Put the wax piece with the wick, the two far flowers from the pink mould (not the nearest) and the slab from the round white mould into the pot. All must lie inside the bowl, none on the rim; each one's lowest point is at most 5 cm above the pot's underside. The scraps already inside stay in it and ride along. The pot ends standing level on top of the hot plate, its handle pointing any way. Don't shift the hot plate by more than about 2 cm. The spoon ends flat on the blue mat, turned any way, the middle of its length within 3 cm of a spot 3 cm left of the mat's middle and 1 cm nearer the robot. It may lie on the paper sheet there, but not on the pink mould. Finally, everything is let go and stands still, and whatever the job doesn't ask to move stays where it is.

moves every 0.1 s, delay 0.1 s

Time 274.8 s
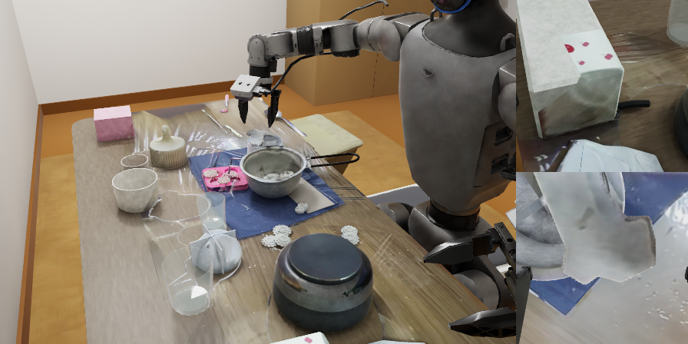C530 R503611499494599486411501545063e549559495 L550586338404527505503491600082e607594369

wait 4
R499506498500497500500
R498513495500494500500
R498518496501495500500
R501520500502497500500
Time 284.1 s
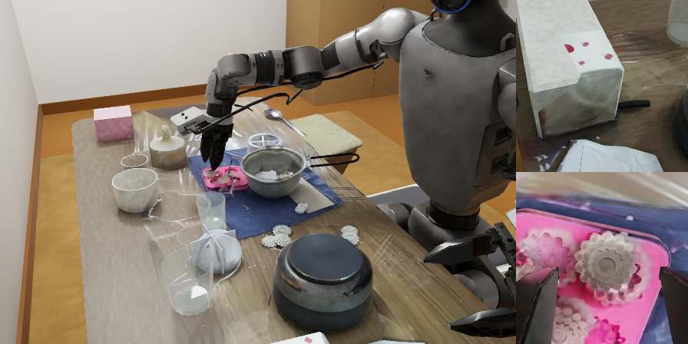C530 R478618462480597489453501588041e526566468 L550586338404527505503491600082e607594369

R498498500
R499498499
R499498499
R498505498
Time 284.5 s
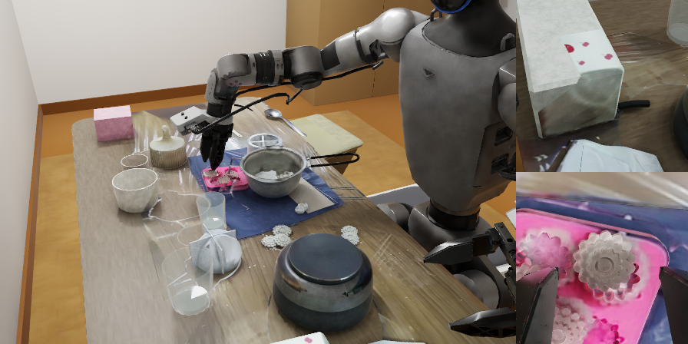C530 R477618462480597489453500588041e526566467 L550586338404527505503491600082e607594369

R499513498
R499518499
R498518500
R499511502
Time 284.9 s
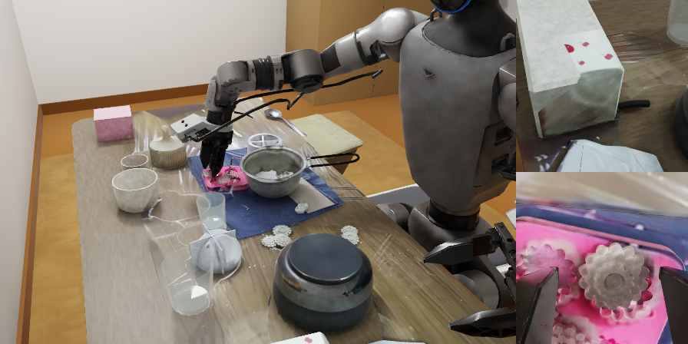C530 R477622461480597488453501588041e526567466 L550586338404527505503491600082e607594369

R499504502
R503504500501499499460
R503504500501499499460
R504504499501499499475
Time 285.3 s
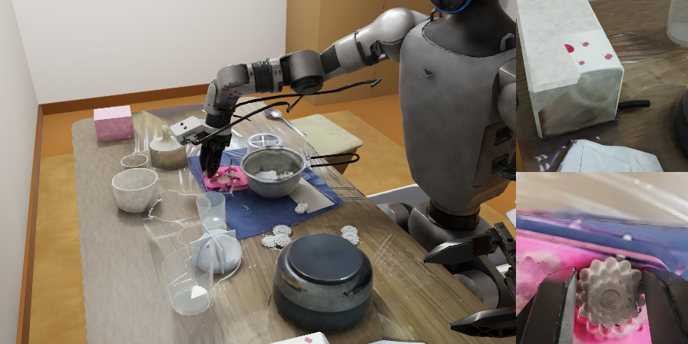C530 R476623462477597490453498588026e526568465 L550586338404527505503491600082e607594369

R504504499501499498475
R504504499500500498475
R504504499
R504504499
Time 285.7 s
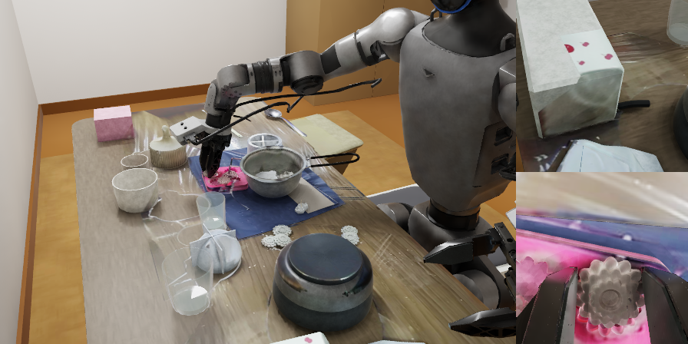C530 R476623462477597489453498588026e526568465 L550586338404527505503491600082e607594369

R504496499
R504488499
R503481498
R500477498
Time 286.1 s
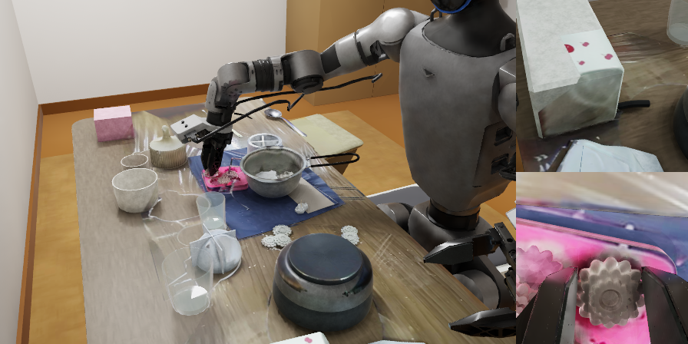C530 R477620462478597490453499588026e526567466 L550586338404527505503491600082e607594369

R501484497
R500491496
R500496496
R499498498
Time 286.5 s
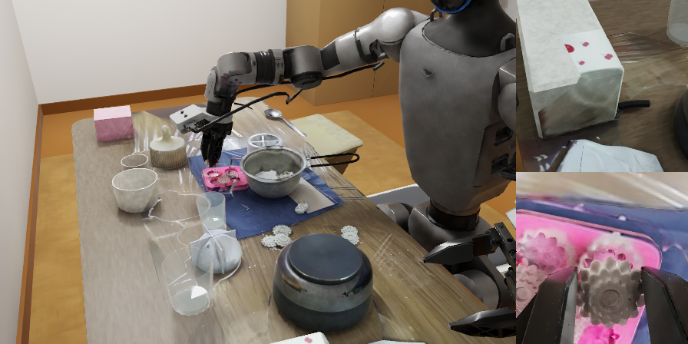C530 R477617462479597490453499588026e526566468 L550586338404527505503491600082e607594369

R499498498
R499498498
R498497497
R499497498
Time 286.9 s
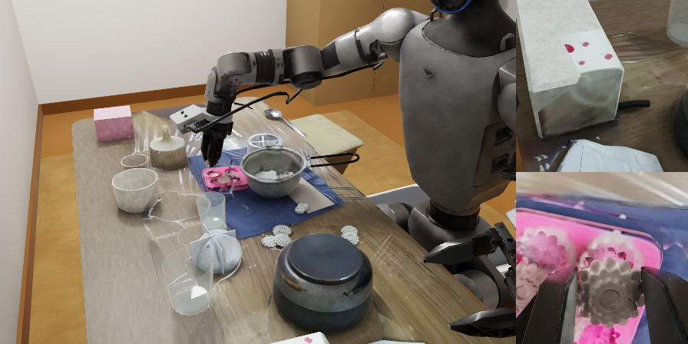C530 R477617462479597490454499589026e526566468 L550586338404527505503491600082e607594369

R499498498
R499498497
R499499498
R499499498
R500499498
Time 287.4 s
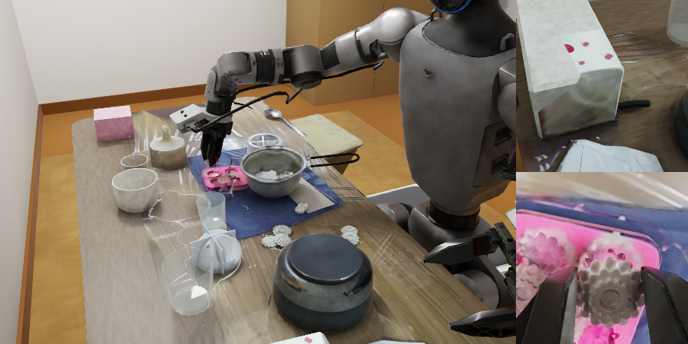C530 R477617462479597491454499589026e526566468 L550586338404527505503491600082e607594369

R499498497
R499498497
R500498498
R500498497
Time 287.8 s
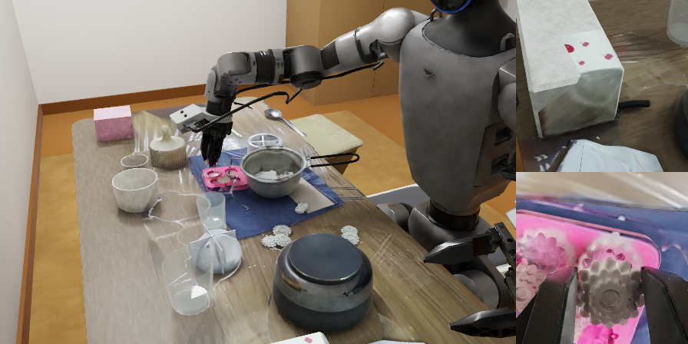C530 R477617462479597490453498588026e526566468 L550586338404527505503491600082e607594369

R500498497
R500499498
R499499498
R499499498
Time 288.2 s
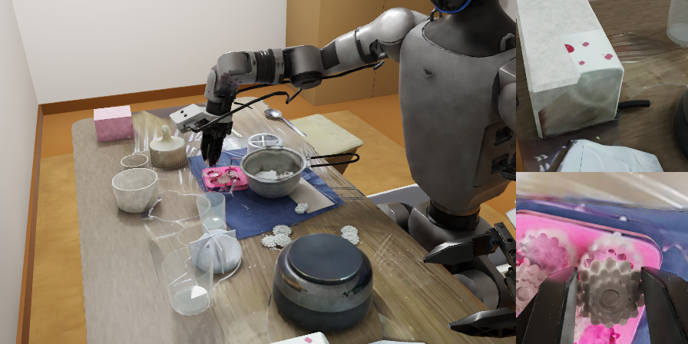C530 R477617462479597490453498588026e526566468 L550586338404527505503491600082e607594369

R499499498
R499498497
R499498497
R499498497
R499498498
R500499498
R500499498
R500499498
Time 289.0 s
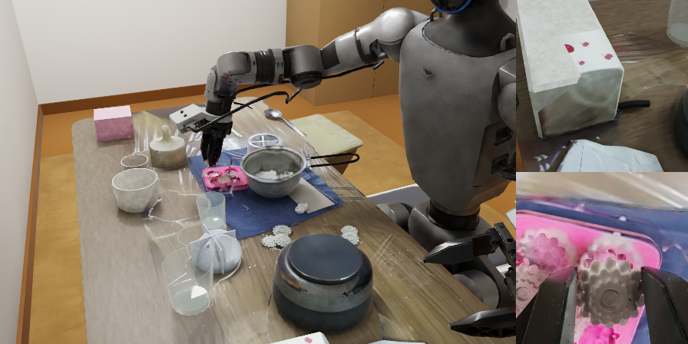C530 R477617462479597490453499588026e526566468 L550586338404527505503491600082e607594369

hold
hold
R502490498499496501490
R504480497499493501490
R519473490497484503490
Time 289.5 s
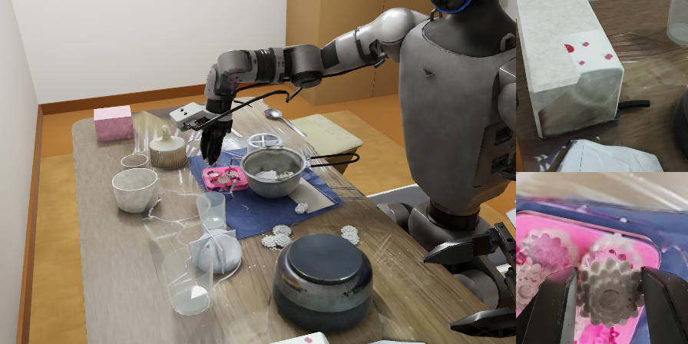C530 R477613462478597489450498587026e528566471 L550586338404527505503491600082e607594369

R534472482494476504490
R547478473491469506490
R550483465490467507490
R548493466490468508490
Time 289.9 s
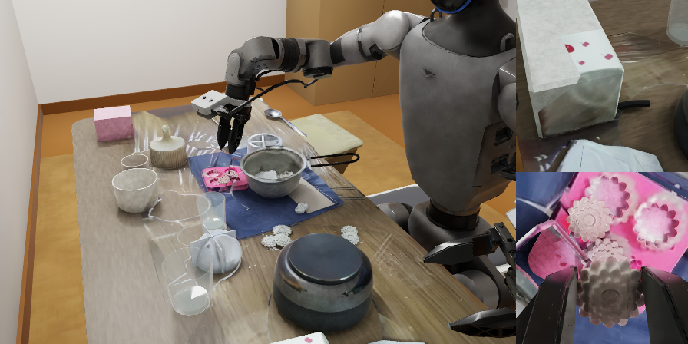C530 R493609457480595476426502567026e536567482 L550586338404527505503491600082e607594369

R543497470490471508490
R531506477491475508490
R522513482492479507490
R510518489494486506490
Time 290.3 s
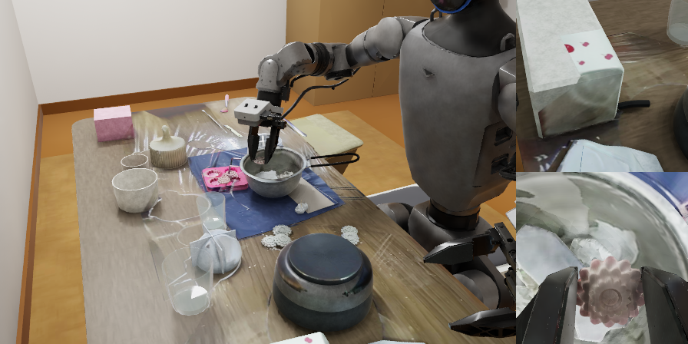C530 R507612449485591461409503541026e546570489 L550586338404527505503491600082e607594369

R502520495497491505490
R499514499499496502490
R499507502
R500502503501500500515
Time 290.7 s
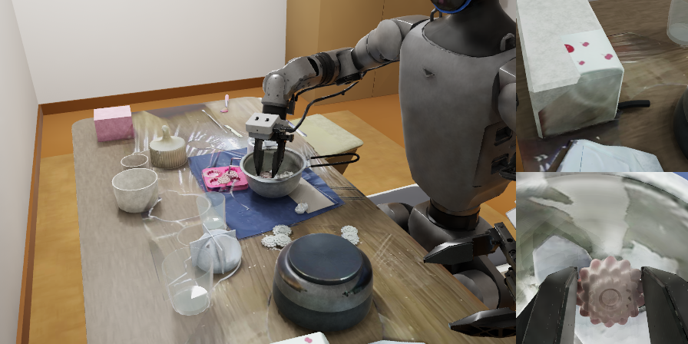C530 R508616447486589457406501533026e549572489 L550586338404527505503491600082e607594369

R500501502501500501515
R499501502500500501513
R499501502
R500501502
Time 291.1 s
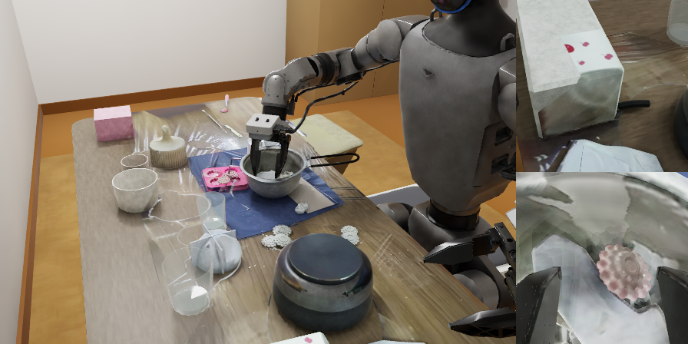C530 R508616447486589456405500532039e549572490 L550586338404527505503491600082e607594369

R500501503
R500501503
R500501503
R500501503
R499500503
R499500503
R499500503
R499500503
R499500502
R499500503
R499500503
R499500502
R499500503
R499500503
R499500503
R499500503
R499500503
R499500502
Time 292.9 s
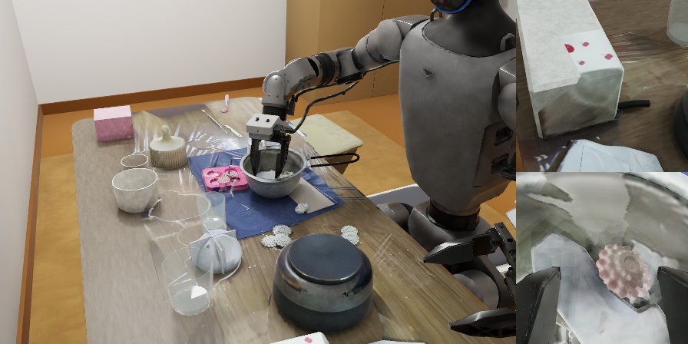C530 R508617447485589456405500532040e550572490 L550586338404527505503491600082e607594369

hold
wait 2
R500488503496505502500 L496501512499504498500
R500475505492510504500 L492502524498508495500
R499463521486523509500 L486503544496514491500
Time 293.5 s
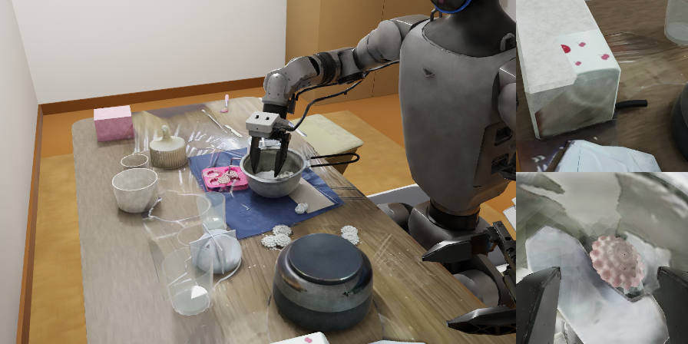C530 R508614450481587455407499538040e554573491 L549586341405529509507492599082e607594368

R496456536483533513500 L481504557495518488500
R492466557485542516500 L479505565493521487500
R488476567489544517500 L479506566494522486500
R490489576492545515500 L484507555495518489500
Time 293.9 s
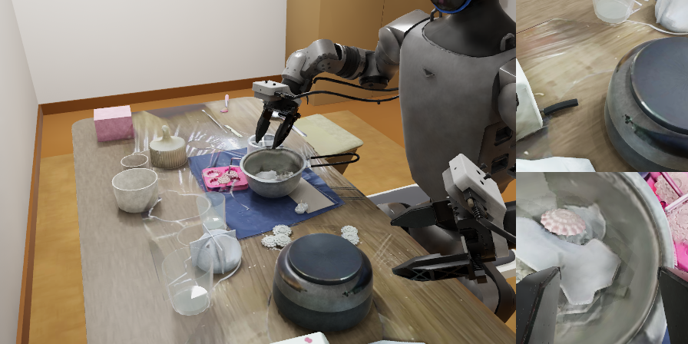C530 R507605463452576455430498571040e568576492 L543586359412541526527497596082e606593366

R492494578494544514500 L489509544497514491500
R498500578495546510500 L492510540499513492500
R504503578497548507500 L492508539500513493500
R512505573497550504500 L490513548498516493460
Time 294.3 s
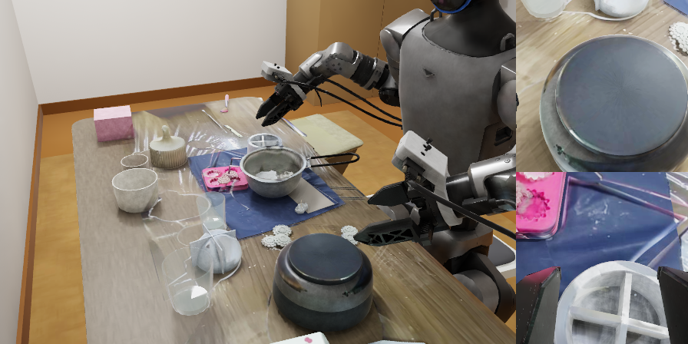C530 R505604489424563485479499598040e578583485 L538588373422551537543499590082e602588358

R518508570497550501500 L488521557497519492460
R524510565497550497500 L489528563496522492474
R529512562497550495500 L490533562496522493493
R533515558497550493500 L490536560496522494500
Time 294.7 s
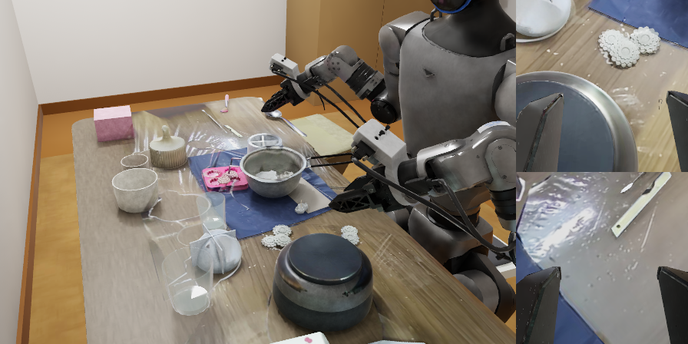C530 R509605512426561530540503592040e572590477 L534594393437558552563498578043e589588357

R536516556497550491500 L487534560496521496500
R533514546497543491500 L487534561496521497500e463498511
R529511539498536492500 L488535560496521497500e461497516
R518508522499520494500 L490535556496521497500
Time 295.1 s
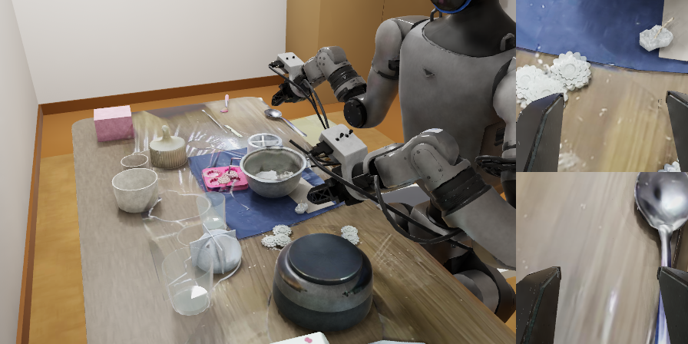C530 R519610532462568562586502550040e559591473 L530607415458564564583498556043e576588362

R507503510501508497500 L490533553497520497500
R500498502 L491530539497516498500
R496496500 L492527529497512499500
R495497498502498499500 L494515515498506501500
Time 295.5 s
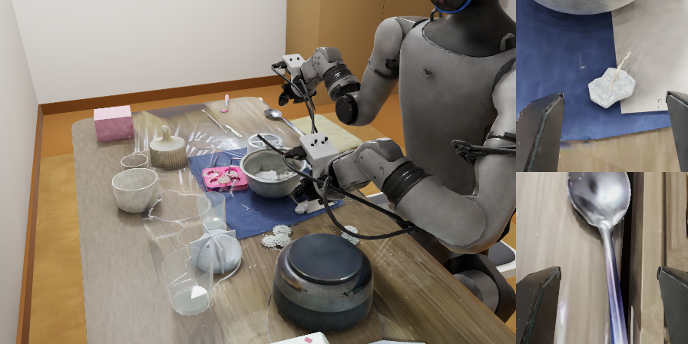C530 R522612535469569565591501542040e556591473 L527618430475568569592495538043e567588368

R495497498502497499500 L495504507499503502500
R495497498502497499500 L495496502
R495497498502497499500 L495494502
R495496499502497499500 L495494502
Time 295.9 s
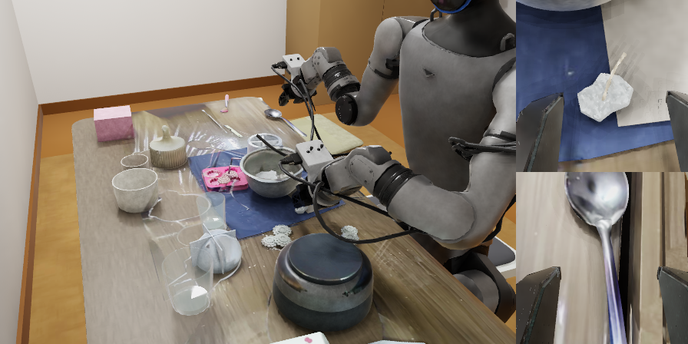C530 R522612535470570565591500542040e555591473 L527621432477569569593495536043e565588370

R495496499502497499500 L495494502
R495496499502497499500 L495494502
R496496499 L494494502
R496497499 L495494502
R496497499 L496495501
R496497499 L496495502
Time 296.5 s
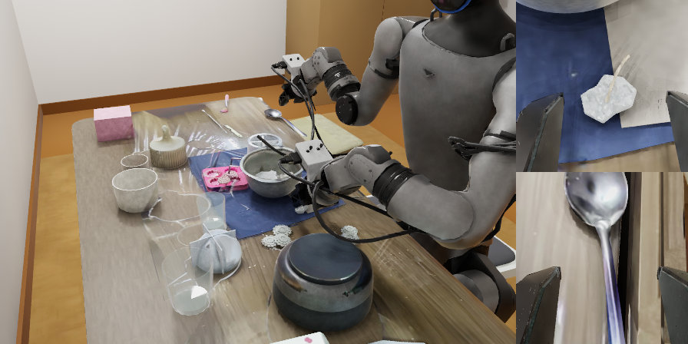C530 R522612535470569565591500542040e556591473 L527621432477569569593496536043e565588370

R496497499 L496495502
R496497499 L496495501
R496497499 L496495501
R497498499 L496495502
L496495502
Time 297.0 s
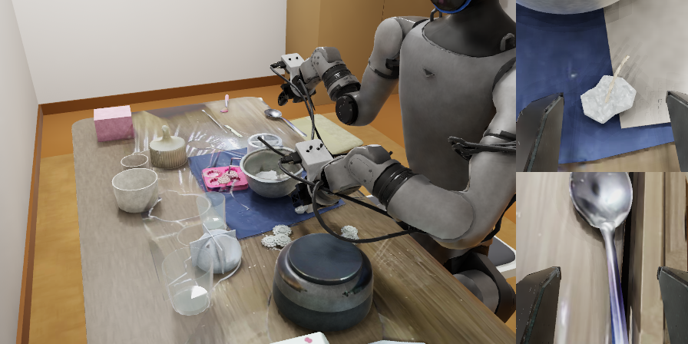C530 R522611535469569566590499543040e556591473 L527620432477569569593496535043e565588370

L496495501
L496495501
L496495502
L496495502
L496495501
L496495502
L496495502
L496495501
L496495501
L494500503
L492504505
L493509505
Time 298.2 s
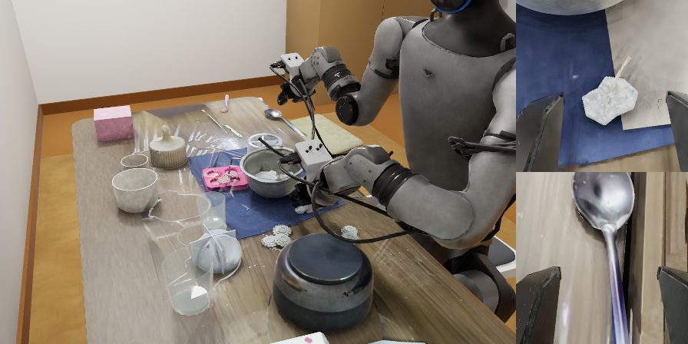C530 R521611535469569566590498544040e556591473 L526622432476568569593496536043e565588370

L495511504
L497512503
L498512503
L498506503
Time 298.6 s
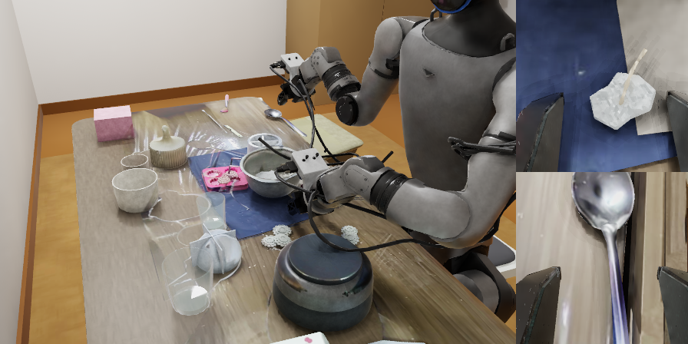C530 R521611535469569566590498544040e556591473 L525626433476568569593496536043e565589371

L498502502
L500502500500500500460
L500502500500499500460
L498502499499499500472
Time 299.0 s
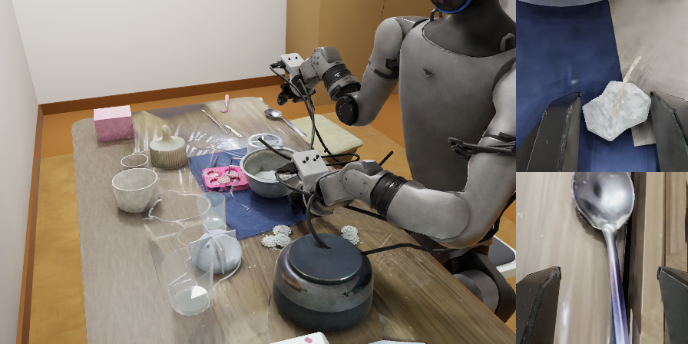C530 R521611535469569566590498544040e556591473 L526626434477567571594497534026e566589372

L498502498499499500474
L498493498498499500474
L499483498498499500474
L499475499
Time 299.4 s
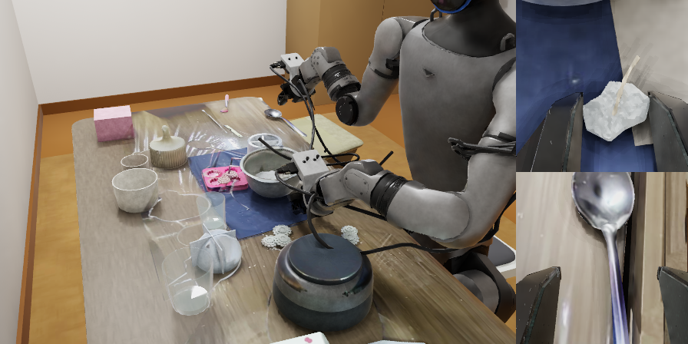C530 R521611535469569566590498544040e556591473 L526626433476569569594497535026e565589372

L498469502
L498478501
L498487501
L497494501
